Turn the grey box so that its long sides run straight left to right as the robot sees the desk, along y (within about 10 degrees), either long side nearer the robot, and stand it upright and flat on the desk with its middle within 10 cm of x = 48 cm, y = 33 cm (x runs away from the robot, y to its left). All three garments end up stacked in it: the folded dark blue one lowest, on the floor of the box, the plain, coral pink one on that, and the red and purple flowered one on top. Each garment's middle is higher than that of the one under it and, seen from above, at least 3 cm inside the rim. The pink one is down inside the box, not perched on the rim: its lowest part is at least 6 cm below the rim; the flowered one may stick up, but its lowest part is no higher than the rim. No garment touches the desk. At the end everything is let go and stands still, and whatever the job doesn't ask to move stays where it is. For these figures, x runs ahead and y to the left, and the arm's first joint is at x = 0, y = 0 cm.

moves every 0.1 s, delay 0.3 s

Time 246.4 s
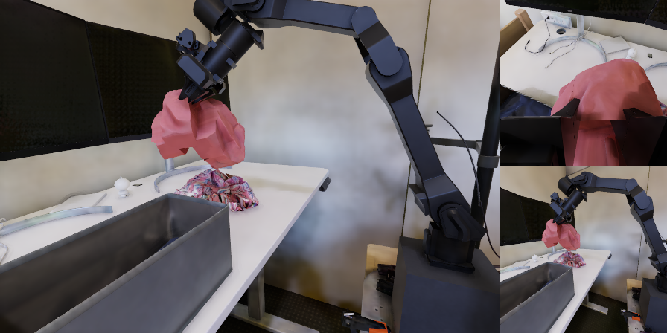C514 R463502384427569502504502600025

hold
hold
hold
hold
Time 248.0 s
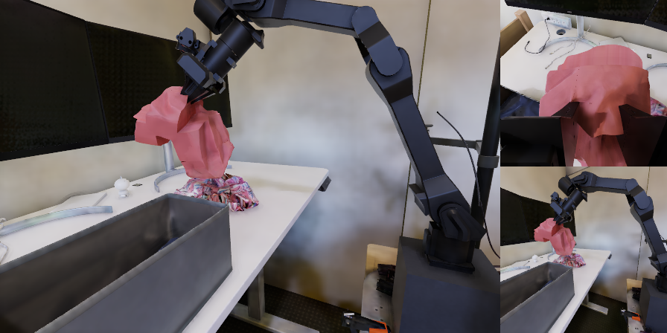C514 R463501384427568502504502600025

hold
hold
hold
hold
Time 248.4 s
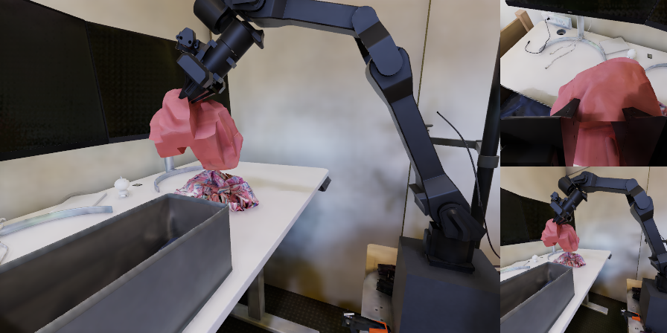C514 R463501384427568502504502600025

hold
hold
hold
hold
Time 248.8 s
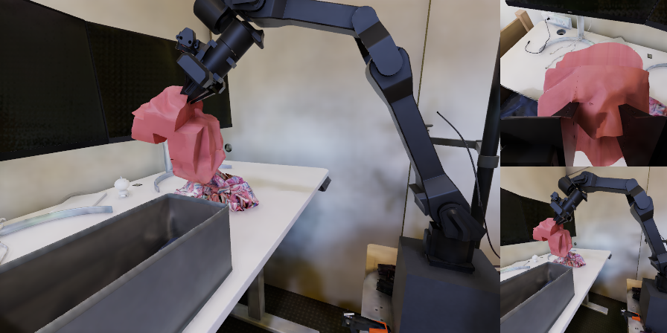C514 R463501384427568502504502600025

hold
hold
hold
hold
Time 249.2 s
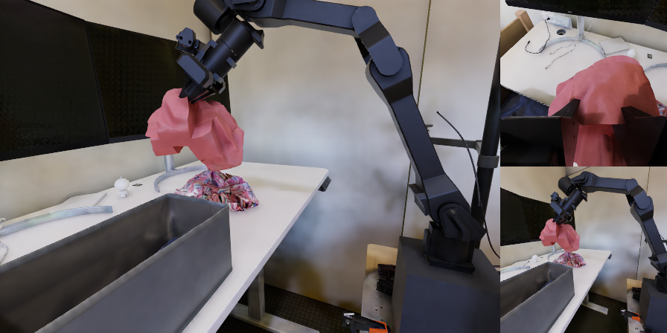C514 R463501384427568502504502600025

hold
hold
hold
hold
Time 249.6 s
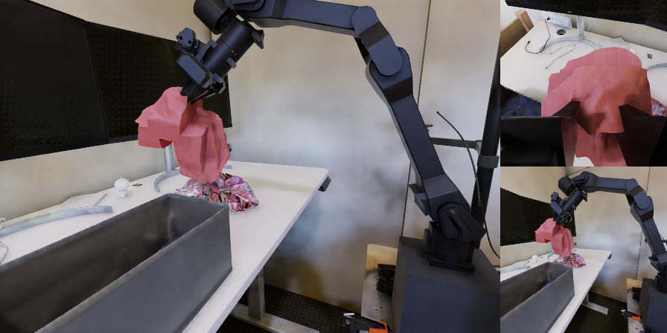C514 R463501384427568502504502600025

hold
hold
hold
hold
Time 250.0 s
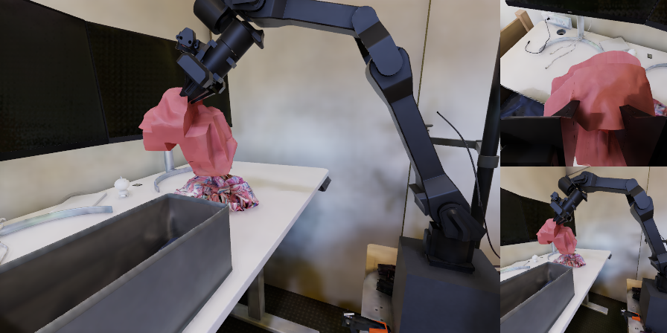C514 R463501384427568502504502600025

hold
hold
hold
hold
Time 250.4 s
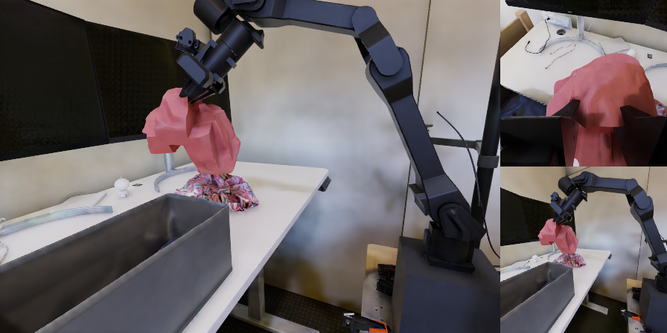C514 R463501384427568502504502600025

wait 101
R497499485502494501490
R489497444505479502490
R487493394509460504490
R495489361512448507490
R510488356512446509490
R521489376509454510490
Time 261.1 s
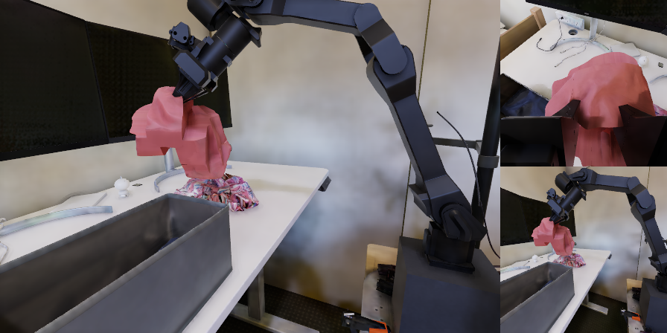C514 R461501370426567491485497599024

R520493420505470507490
R510498468502488503490
R502499495
hold
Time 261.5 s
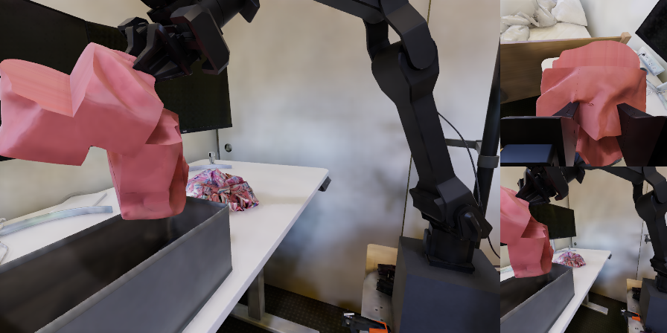C514 R465497318439563451427481566024

hold
hold
hold
hold
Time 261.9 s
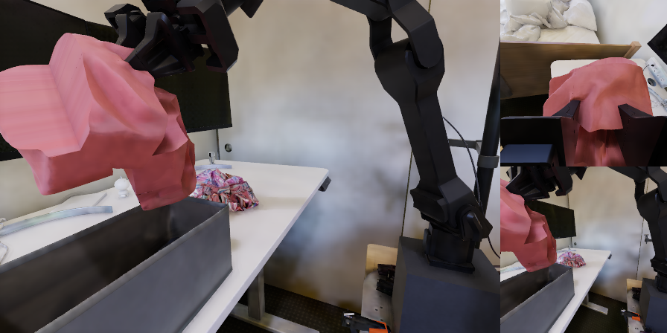C514 R467496314441562448424479561024

hold
hold
hold
hold
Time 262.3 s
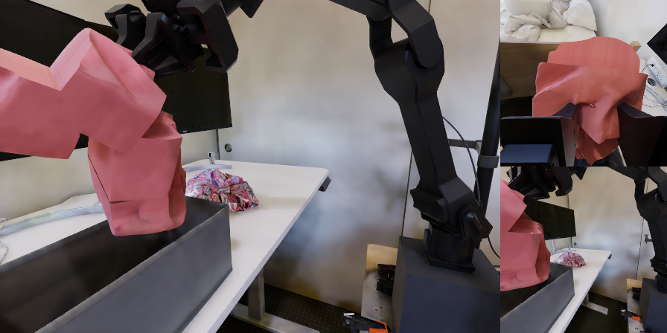C514 R467496314441562448424479561024

hold
hold
hold
hold
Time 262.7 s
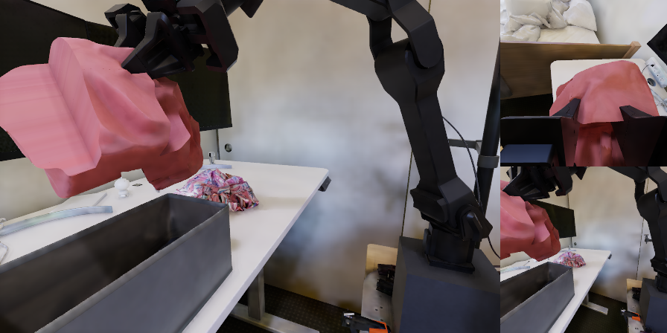C514 R467496314441562448424479561024

hold
hold
hold
hold
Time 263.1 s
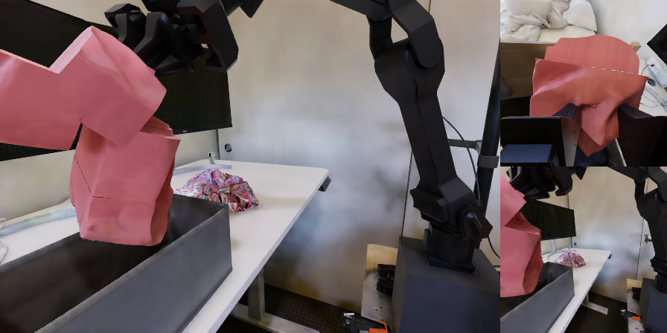C514 R467496314441562448424479561024

hold
hold
hold
hold
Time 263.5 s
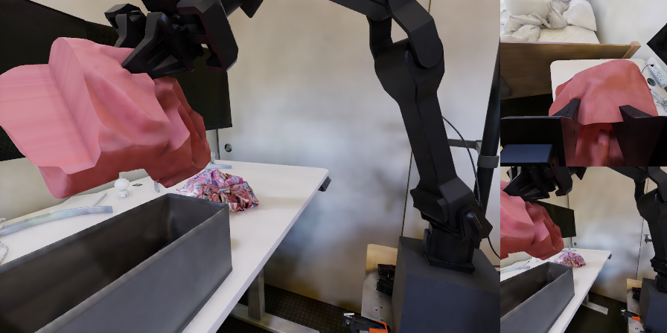C514 R467496314441562449424479562024

hold
hold
hold
hold
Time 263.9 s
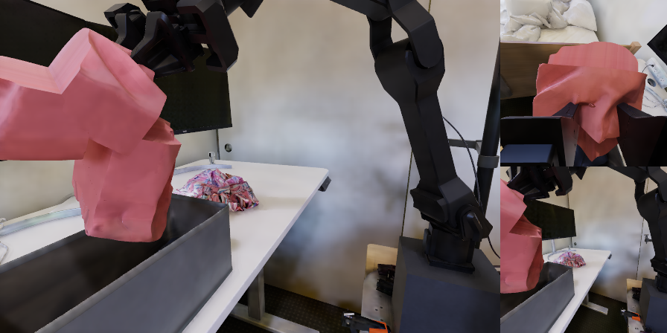C514 R467496314441562448424479561024

hold
hold
hold
hold
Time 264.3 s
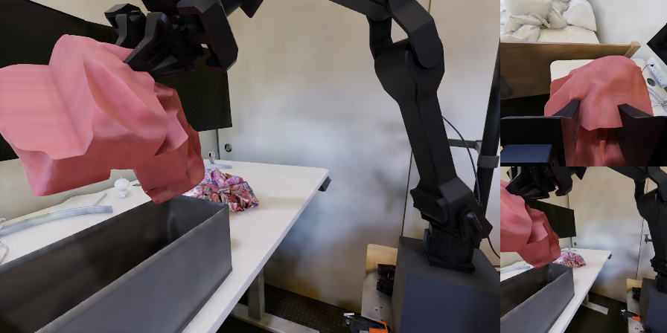C514 R467496314441562448424479562024

hold
hold
hold
hold
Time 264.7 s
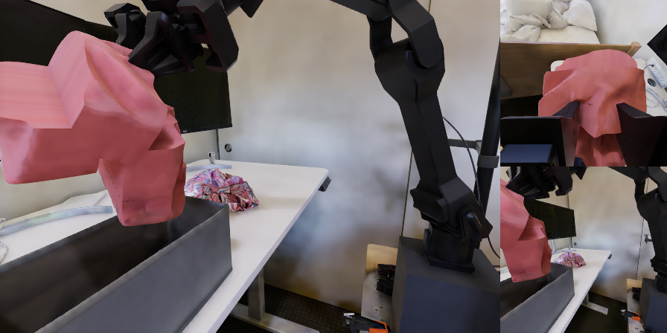C514 R467496314441562448424479561024

hold
hold
hold
hold
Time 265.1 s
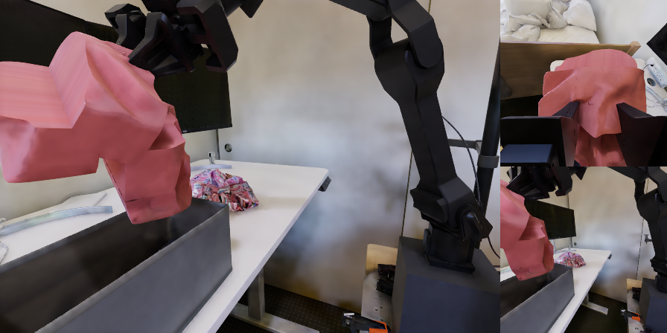C514 R467496314441562449424479562024

hold
hold
hold
hold
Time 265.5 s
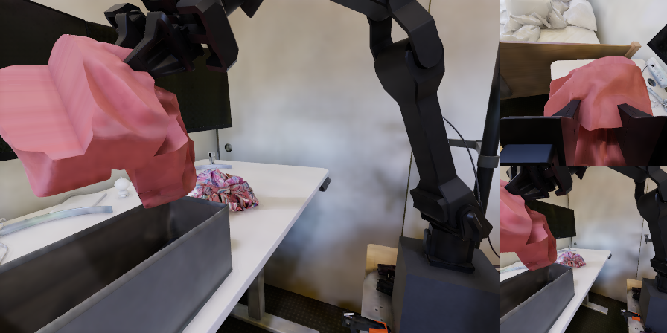C514 R467496314441562448424479561024

hold
hold
hold
hold
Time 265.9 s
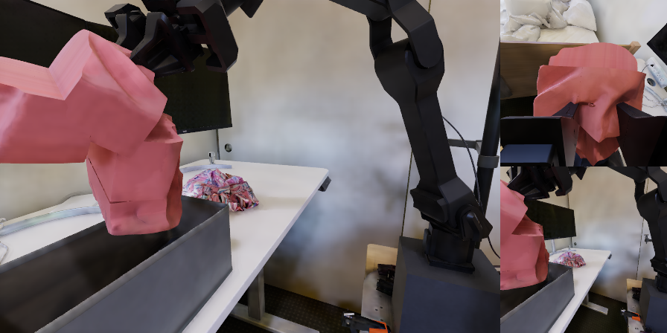C514 R467496314441562448424479561024

hold
hold
hold
hold
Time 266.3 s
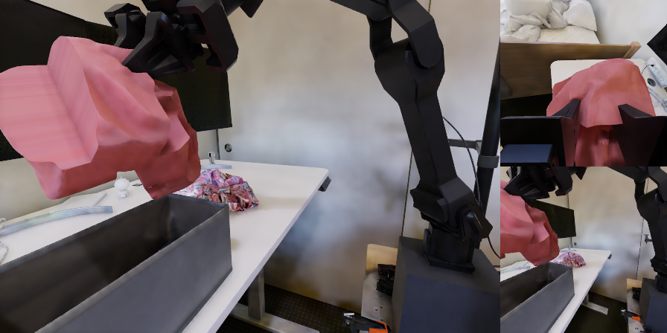C514 R467496314441562448424479561024

hold
hold
hold
hold
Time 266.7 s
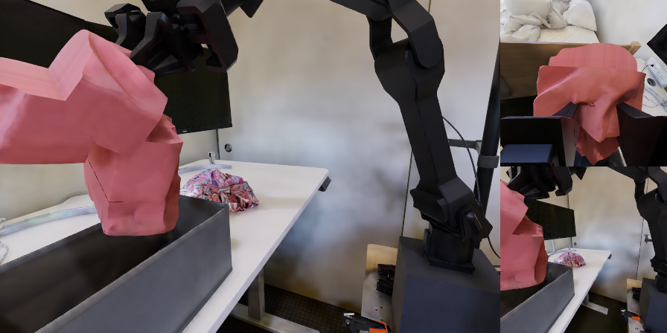C514 R467496314441562448424479561024

hold
hold
hold
hold
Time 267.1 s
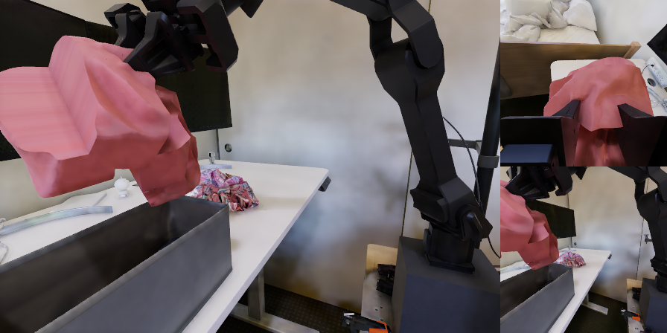C514 R467496314441562448424479561024

hold
hold
hold
hold
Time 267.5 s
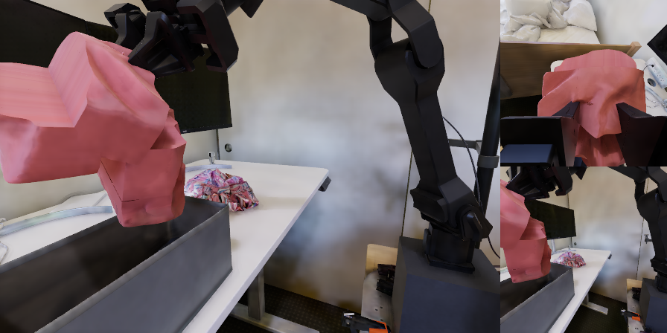C514 R467496314441562448424479561024

hold
hold
hold
hold
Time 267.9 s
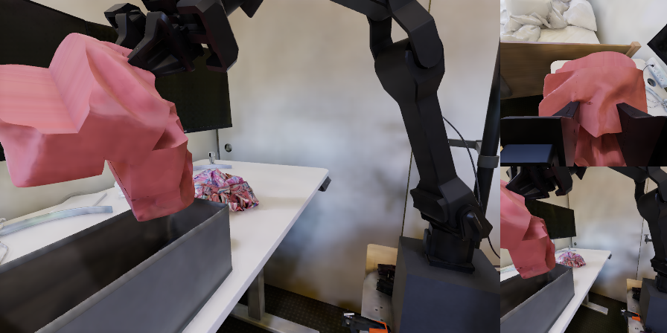C514 R467496314441562448424479561024

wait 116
R494515500501500496490
R482554500503500487490
R474599501505500476490
R477626503505500470490
R488618505505500471490
R497581505503500480490
R500532502501500492490
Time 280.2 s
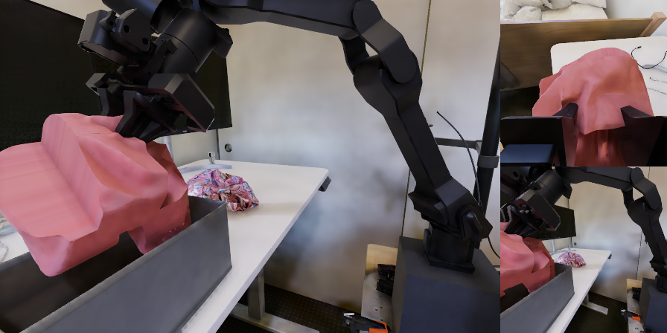C514 R461522314456576451421493561023

R500505500
hold
hold
hold
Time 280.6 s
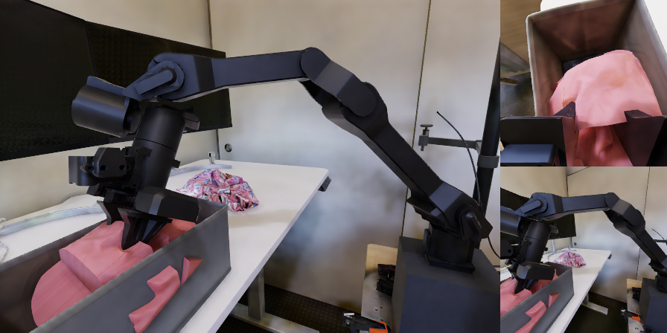C514 R460549316474585454421509561023

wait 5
R501500499500500500517
R500500500500500500518
R500501500500500500517
hold
hold
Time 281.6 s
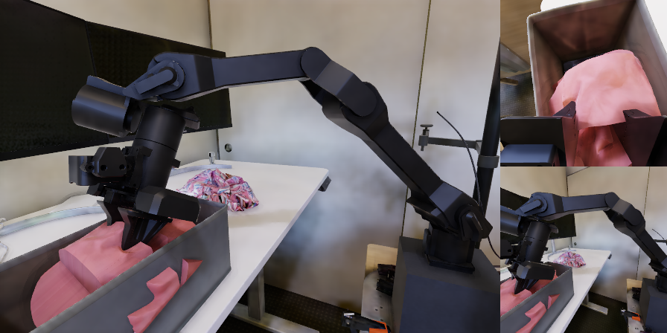C514 R460548315475585454421509561032

hold
hold
hold
R500493500500501501500
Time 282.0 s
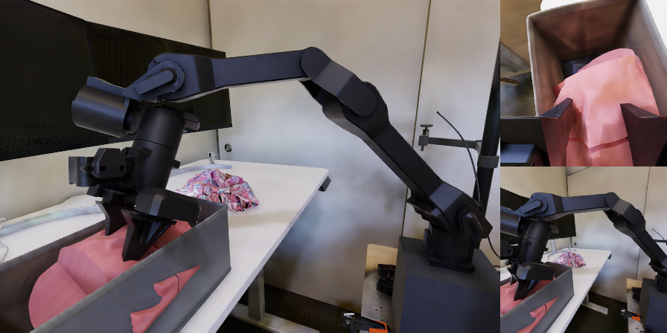C514 R460549315475585454421509561041

R500488500500501503500
R499485501500502504500
R500486500499502503500
R500486500499502503500
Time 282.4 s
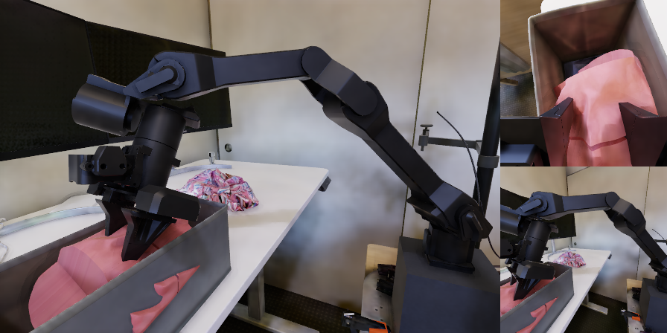C514 R460547315473585455421508561041

R500491500
R499491500500501502540
R499488501500502502540
R499488500499502502531
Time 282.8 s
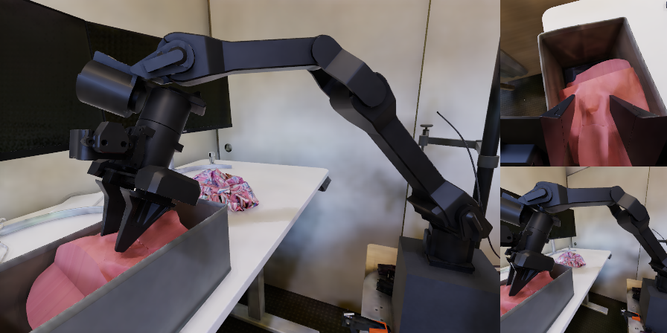C514 R460541315468583454423505563041

R500493500499501502509
hold
hold
hold
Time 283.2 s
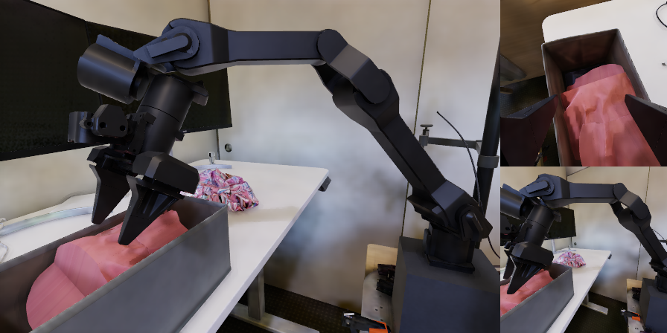C514 R460537315465582455424504565084

hold
R496500514502504499500
R490500549504516498500
R486499595507532498500
R491498634509545497500
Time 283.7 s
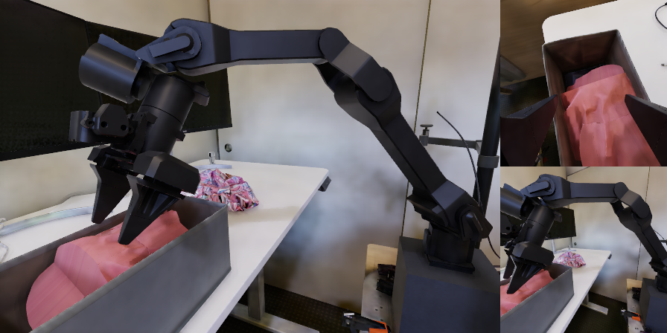C514 R460537316465582455424503565084

R505495653510551497500
R523492655510552497500
R537491640509548498500
R540492609507539498500
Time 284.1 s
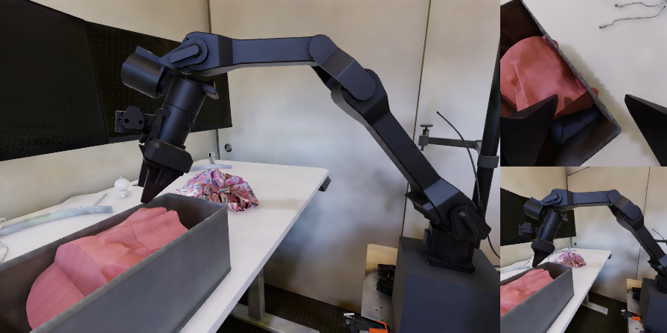C514 R455537356453587484462497592084

R530494566504525499500
R512496525502510500500
R502499504
hold
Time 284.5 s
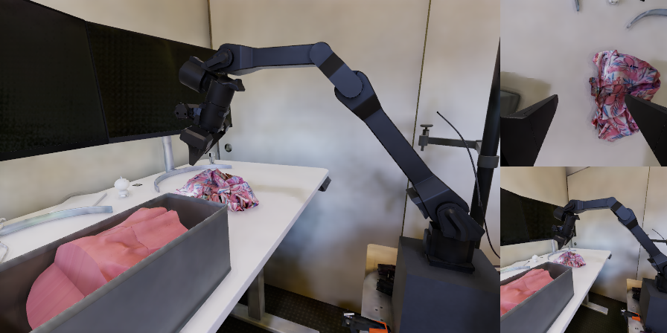C514 R468534406458588522521485597084

hold
hold
hold
R501521514499500496500
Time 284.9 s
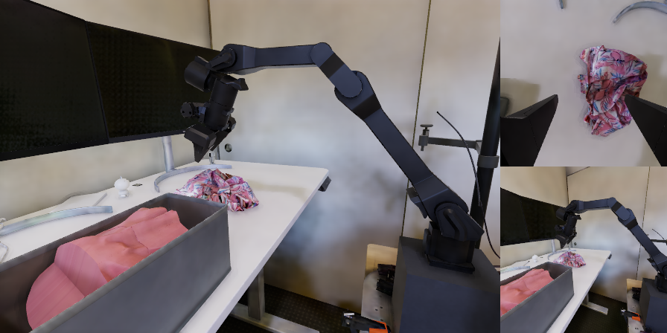C514 R469533409460588525525484595084

R506559541497501490500
R510572548497502488500
R507543527498501493500
R501510505
R498497499
hold
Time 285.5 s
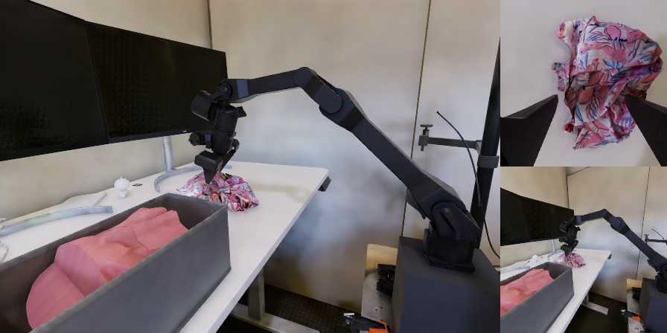C514 R473553422471593523525484596084

hold
hold
hold
R499506500
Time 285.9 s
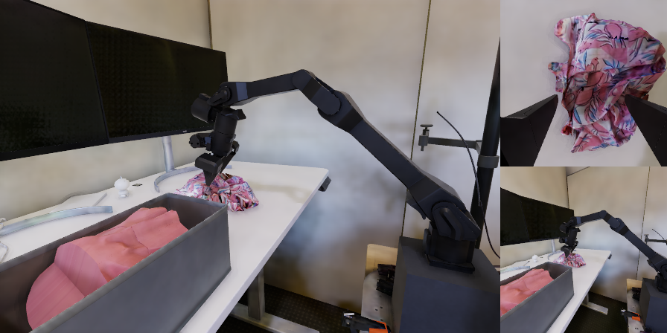C514 R472553423470593523525485596084

R497511502500501499500
R497515502
R496514502
R497515502499501499500
R497515502499502498500
R496514502
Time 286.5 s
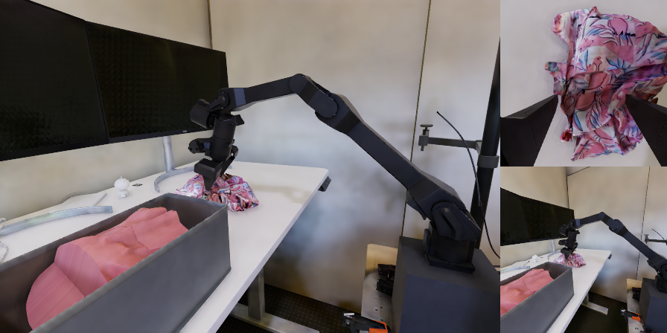C514 R472558423471593523525485596084

R496513503
R498514502500501499500
R500513501
R501513500
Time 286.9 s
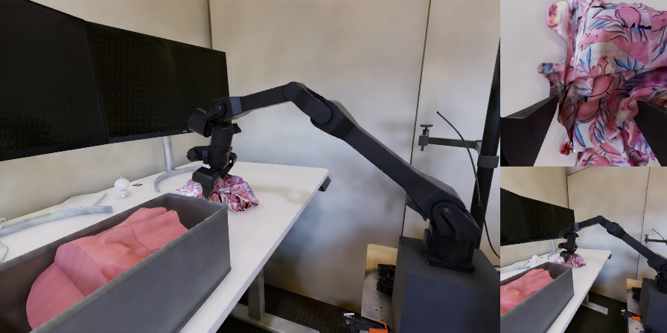C514 R470563424474594522526485595084

R500512500500500499500
R500510500
R500509500
R501508500
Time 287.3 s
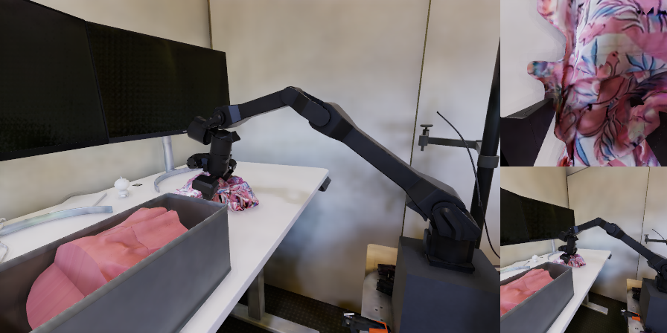C514 R470568424475594522527485595084

R501508500
R501509500
R501510499
R501508499
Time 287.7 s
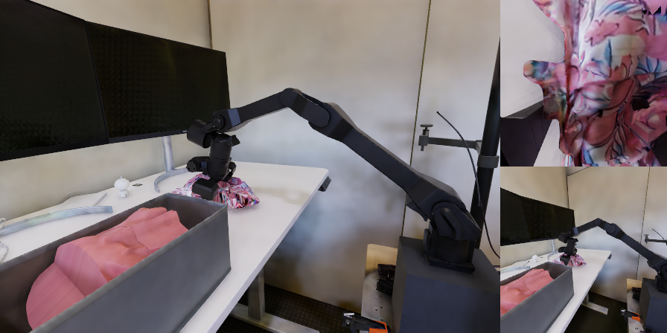C514 R470571424474594523527484595084

R502507499499500498460
R502506499498500498460
R502506498498500499460
R500504497499500500460
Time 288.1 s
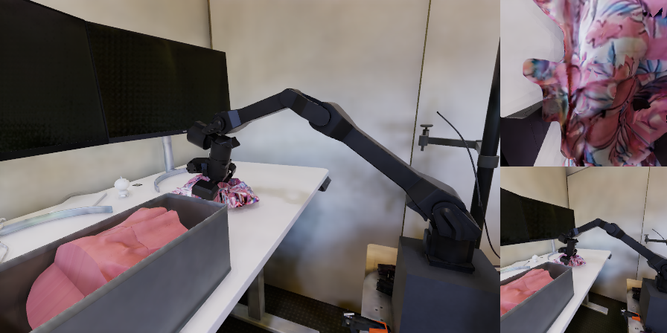C514 R470571425474593524527483595077

R501504499500500499460
R501503500500500499460
R500502500499500500460
hold
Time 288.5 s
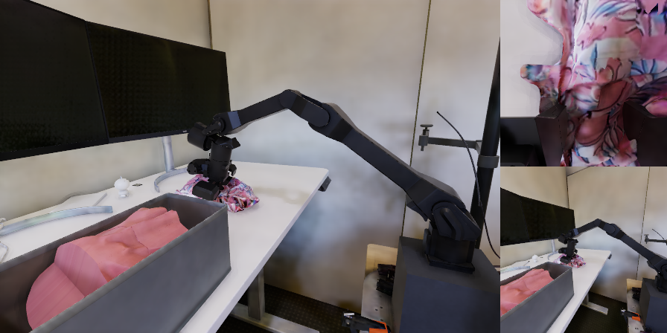C514 R470572424475594523527484595044

R500495499
R500489499500500501490
R500486500
R499486500
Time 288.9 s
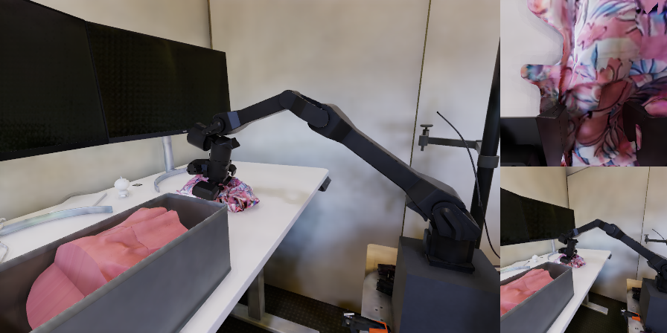C514 R470572424475594522527484595044

R499491500
R499495501
R499496501
R499495501
